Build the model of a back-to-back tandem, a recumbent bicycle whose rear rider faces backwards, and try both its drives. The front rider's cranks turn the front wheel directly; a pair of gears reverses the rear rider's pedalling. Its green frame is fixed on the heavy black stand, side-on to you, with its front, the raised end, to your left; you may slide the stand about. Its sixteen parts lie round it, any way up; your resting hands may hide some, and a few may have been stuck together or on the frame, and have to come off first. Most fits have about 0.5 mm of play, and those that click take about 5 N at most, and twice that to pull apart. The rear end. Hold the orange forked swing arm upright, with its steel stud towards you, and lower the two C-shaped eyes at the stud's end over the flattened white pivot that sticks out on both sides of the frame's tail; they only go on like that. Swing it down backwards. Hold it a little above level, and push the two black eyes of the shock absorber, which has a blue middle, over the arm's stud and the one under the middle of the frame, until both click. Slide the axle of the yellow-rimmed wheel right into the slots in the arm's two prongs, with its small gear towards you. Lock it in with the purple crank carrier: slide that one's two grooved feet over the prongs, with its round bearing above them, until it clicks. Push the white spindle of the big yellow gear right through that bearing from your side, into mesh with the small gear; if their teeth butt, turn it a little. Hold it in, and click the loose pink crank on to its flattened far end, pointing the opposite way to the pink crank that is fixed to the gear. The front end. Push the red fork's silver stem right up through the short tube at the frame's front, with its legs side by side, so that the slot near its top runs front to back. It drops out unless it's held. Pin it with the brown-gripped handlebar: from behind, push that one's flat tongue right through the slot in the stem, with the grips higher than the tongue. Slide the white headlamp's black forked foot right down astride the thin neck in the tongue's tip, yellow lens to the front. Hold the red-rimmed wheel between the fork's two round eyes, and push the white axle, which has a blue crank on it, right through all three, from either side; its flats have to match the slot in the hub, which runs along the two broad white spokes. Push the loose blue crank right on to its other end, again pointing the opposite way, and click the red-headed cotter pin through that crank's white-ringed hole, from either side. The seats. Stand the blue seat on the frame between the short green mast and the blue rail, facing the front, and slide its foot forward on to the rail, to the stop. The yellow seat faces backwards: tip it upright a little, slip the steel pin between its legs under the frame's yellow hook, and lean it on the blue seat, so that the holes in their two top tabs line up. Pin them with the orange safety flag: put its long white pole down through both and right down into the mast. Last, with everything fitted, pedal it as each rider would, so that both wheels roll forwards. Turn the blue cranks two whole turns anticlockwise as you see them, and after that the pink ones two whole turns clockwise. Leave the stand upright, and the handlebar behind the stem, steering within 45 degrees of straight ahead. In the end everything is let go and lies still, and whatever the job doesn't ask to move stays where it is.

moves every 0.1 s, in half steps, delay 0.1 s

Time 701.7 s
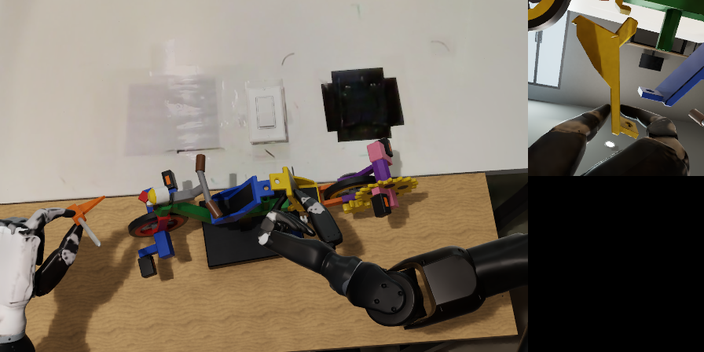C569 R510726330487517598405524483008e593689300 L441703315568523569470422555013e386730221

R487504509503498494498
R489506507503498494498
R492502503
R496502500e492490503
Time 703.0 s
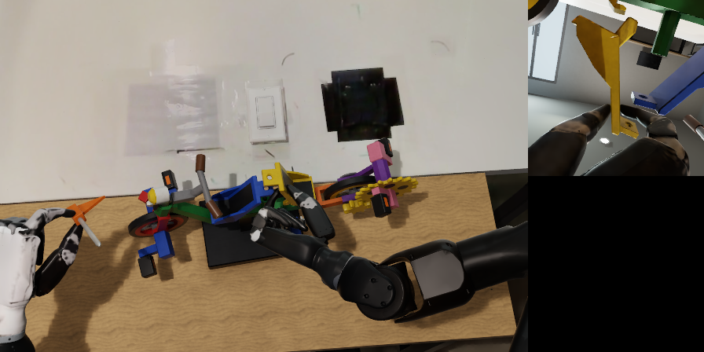C569 R508726332486515598405526482008e590687301 L441703315568523569470422555013e386730221

R500504500
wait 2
R502508498500498504498
R502514498
R506518499
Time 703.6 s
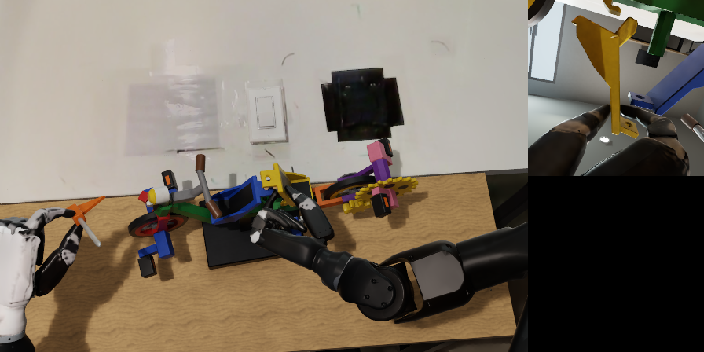C569 R507727332485515598405525481008e591688301 L441703315568523569470422555013e386730221

R504510498
hold
hold
hold
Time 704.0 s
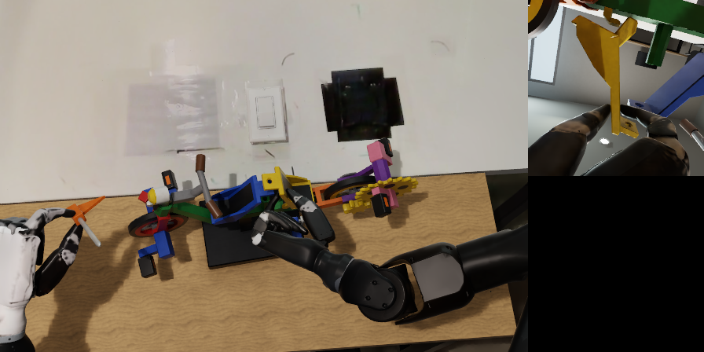C569 R508729332485515598405525481008e591690301 L441703315568523569470422555013e386730221

R502506500
R502510500
R504516500
R504516500
R506514503
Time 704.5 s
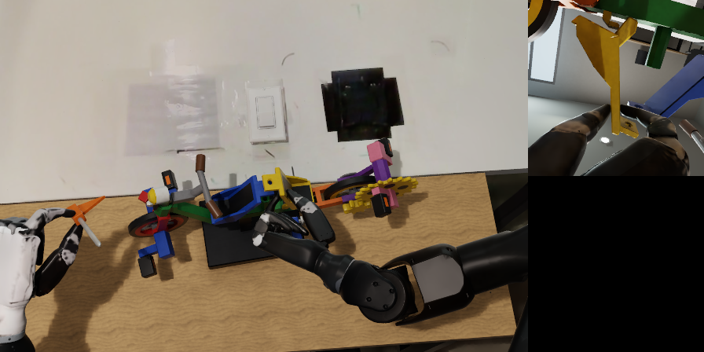C569 R508729332484514598405524481008e591691301 L441703315568523569470422555013e386730221

R506512503
R506512501
R506512501
R506510501
R504510500
R504510500
R504510500
R504508500
R504508500
R504508500
R502508500
R502508500
R504506500
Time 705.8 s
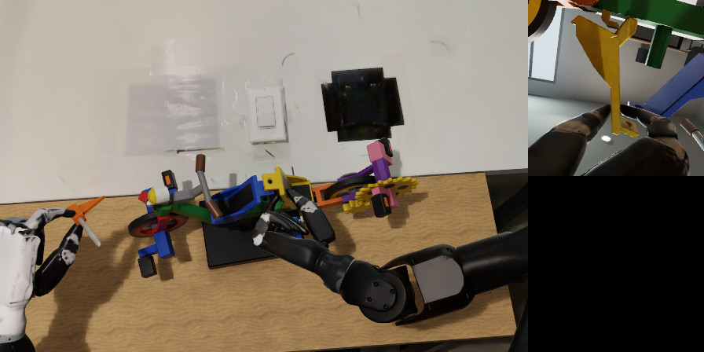C569 R508729332484514598405523481008e591691301 L441703315568523569470422555013e386730221

R504506500
R502506500
R502506500
R502506500
R502506500
R502506498
R500504496
R500504496
R501506494
R501506492
R501506490
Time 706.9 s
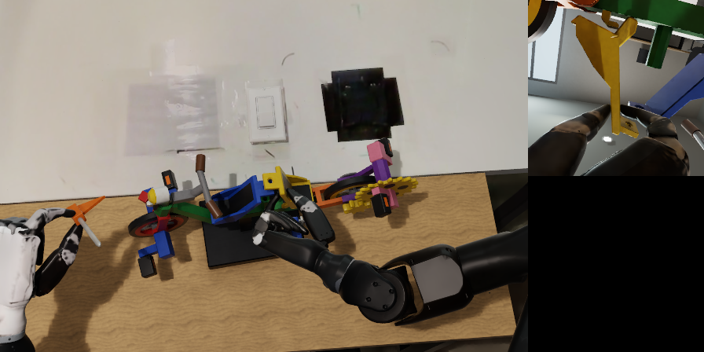C569 R508729332485514598404523482008e591691301 L441703315568523569470422555013e386730221

R501506490
R501506492
R503504494
R503506494
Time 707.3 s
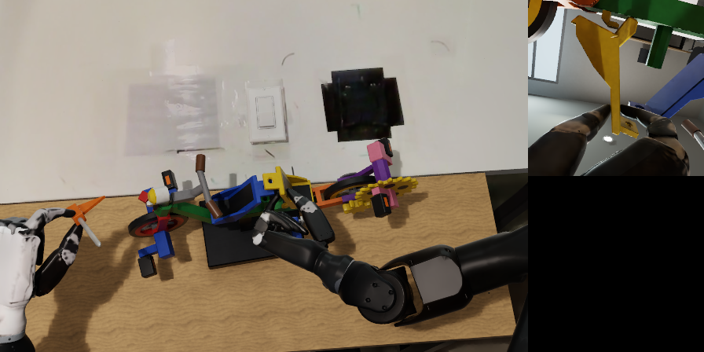C569 R508729332485514598404523483008e591691301 L441703315568523569470422555013e386730221

R501506494
R501506494
R501506494
R501504494
R501506494
R502506496
R500504496
R500504496
R500504496
R500498496
R498492498
R498490496
R499488494
R497488494
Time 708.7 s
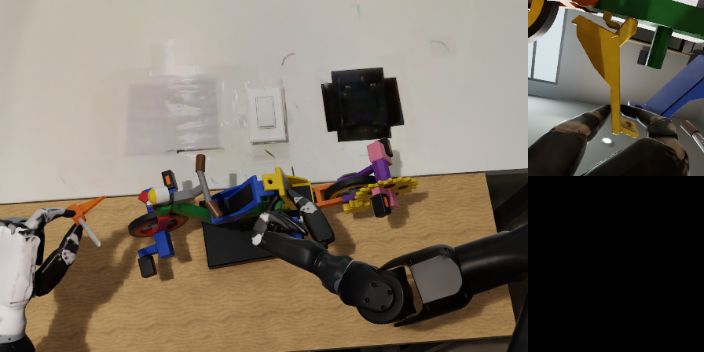C569 R508730331486516598405525482008e591691301 L441703315568523569470422555013e386730221

R494486497
R492480499504498504498
R492480499504498504498
R490480499504498504498
R492482499
R492484497
R494488497
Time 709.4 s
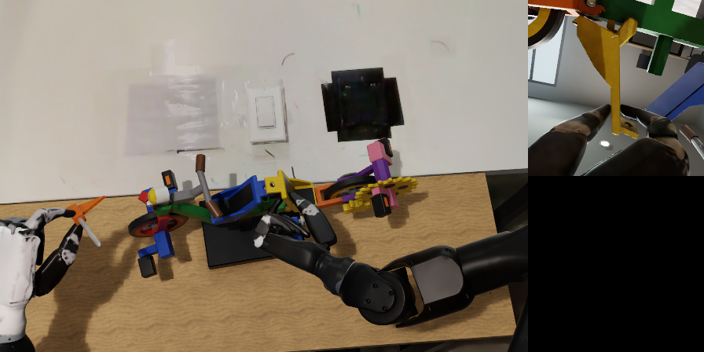C569 R509731331486516598405526482008e591691301 L441703315568523569470422555013e386730221

R496492498
R496494498
R496496498
hold
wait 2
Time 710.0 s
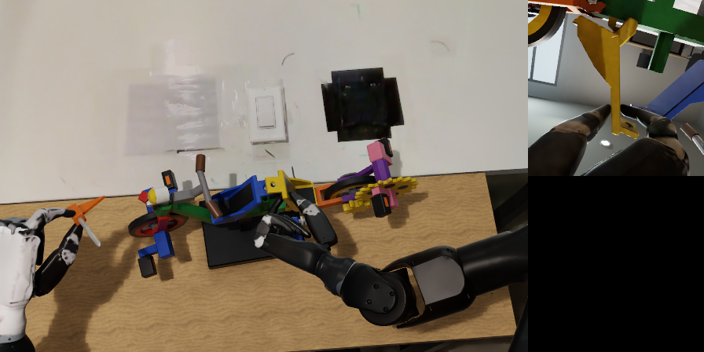C569 R509730331486516598405525482008e591690301 L441703315568523569470422555013e386730221

hold
R498504502
R498506502
R500510502
R500512502
R502512504
R503514506
R505512507
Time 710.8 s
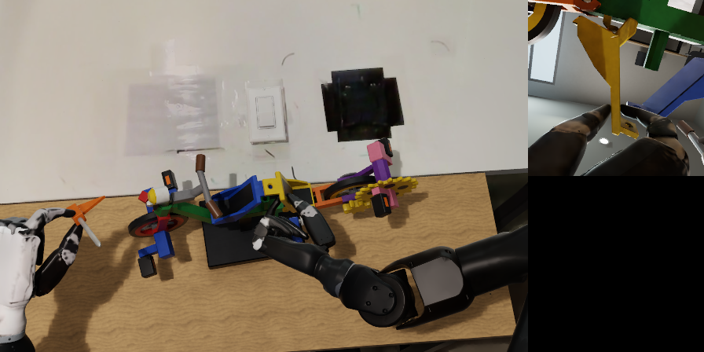C569 R508730330484515598405525481008e591691301 L441703315568523569470422555013e386730221

R505510507
R503508506
R503508506
R504508504
R504508504
R504506504
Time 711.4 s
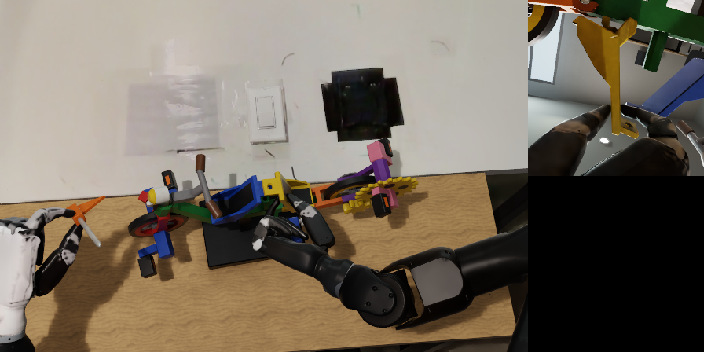C569 R508730330485515598405525481008e591691301 L441703315568523569470422555013e386730221

R504502504
R504502504
R502504502
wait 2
R504500502
R506500503500500502498
R510500505
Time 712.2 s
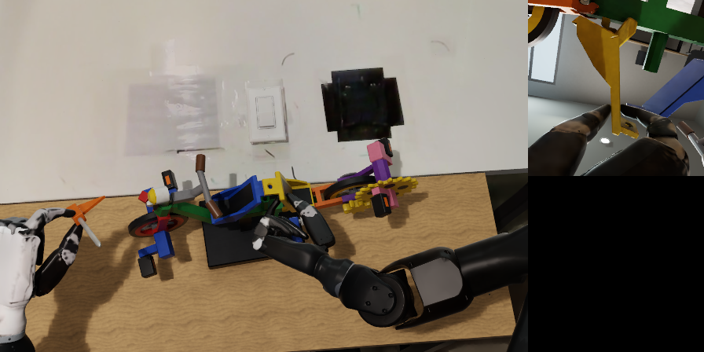C569 R508730330485515598405524481008e591692301 L441703315568523569470422555013e386730221

R514502503
R516502503
R518500504
R518500504500500498498
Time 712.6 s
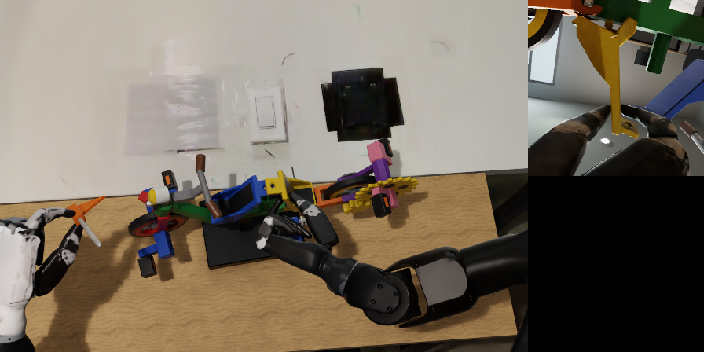C569 R509731331484515598405523481008e593692300 L441703315568523569470422555013e386730221

R516500503
R512500503
R508500503
R506498501
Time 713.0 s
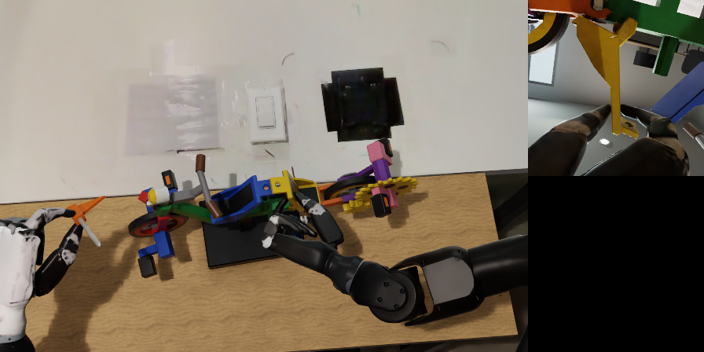C569 R511731331483516597405523480008e595691299 L441703315568523569470422555013e386730221

R504500500
R504500500
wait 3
R506500501500502496498
R508498503
R504500504503502488498
R498502504503502484498
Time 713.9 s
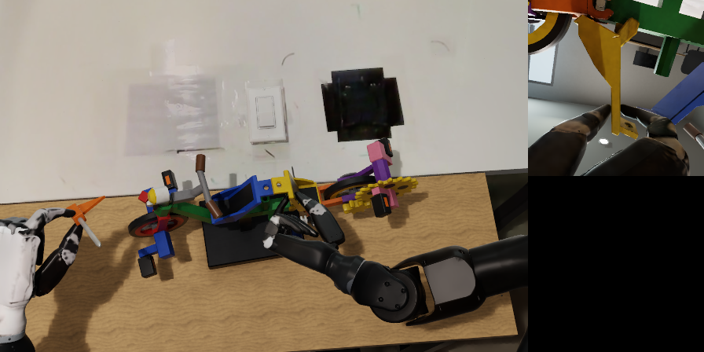C569 R511731331483515597405525480008e594690299 L441703315568523569470422555013e386730221

R492504499502500482498
R488500501503500484498
R486500501503500484498
R486502499503500484498e456462516
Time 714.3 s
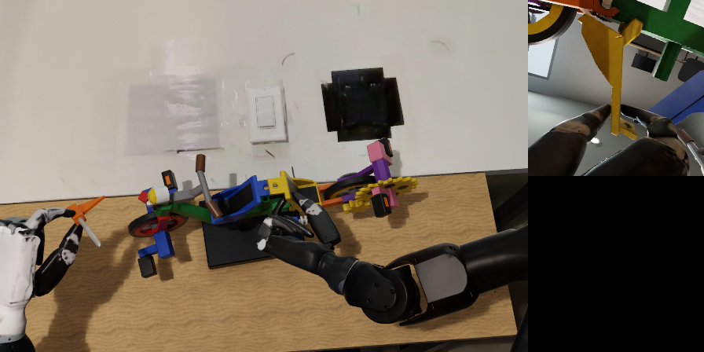C569 R510731331485515598409536480008e590686301 L441703315568523569470422555013e386730221

R486502499503500484498e452458516
R484500499504498482498
R484502499504498482498
R484502499503498484498
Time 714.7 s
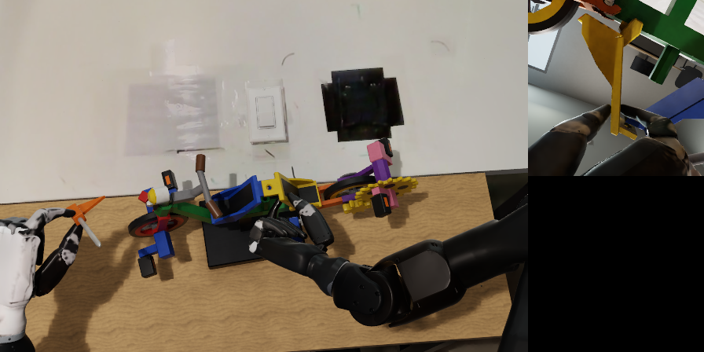C569 R508731331487515598412544481008e584681303 L441703315568523569470422555013e386730221

R488502499501498490498e465472507
R492502499e476478504
R496500502
R496500502
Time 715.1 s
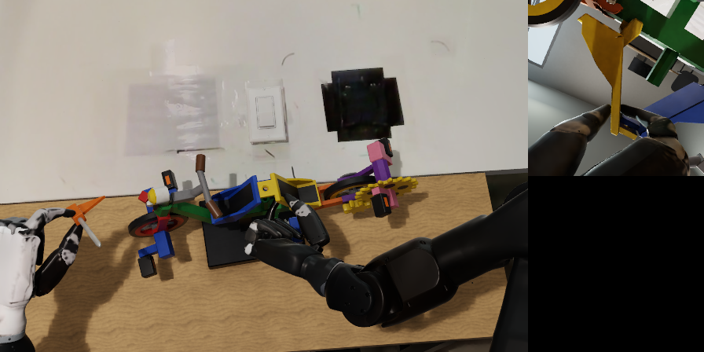C569 R508731331487515598415549481008e580677304 L441703315568523569470422555013e386730221

R496502500
R496502500
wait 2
R500500504500502500498
R502500504
R501502506502504498498
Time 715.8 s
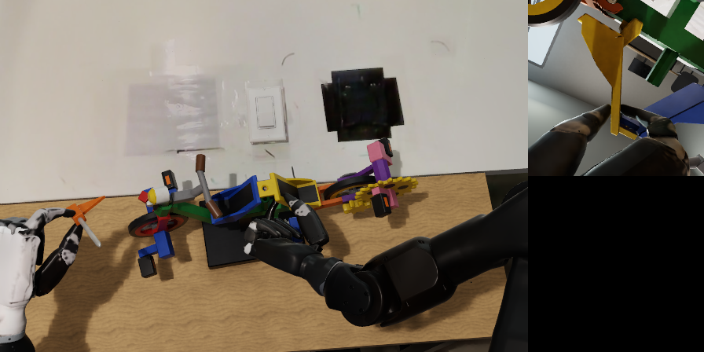C569 R507731331488515598415549482008e579676304 L441703315568523569470422555013e386730221

R503502506e480482502
R503502506e482482502
R502502504
R502502502
